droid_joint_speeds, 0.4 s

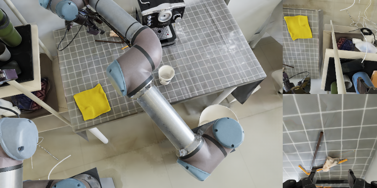R joints 112 -22 24 -68 -123 129, 734 -19 813, -11 -64 -76, 99 -17 0, 63. L joints 71 -126 112 -103 -81 -14, 377 357 1158, 48 0 -88, 3 100 1, 88. Camera -25 50 1743, 33 -13 -93, -36 -93 0

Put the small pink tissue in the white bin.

[-0.03, -0.10, 0.26, -0.18, -0.01, -0.03, 0.29, 0.00, 0.00, 0.00, 0.00, 0.00, 0.00, 0.00]
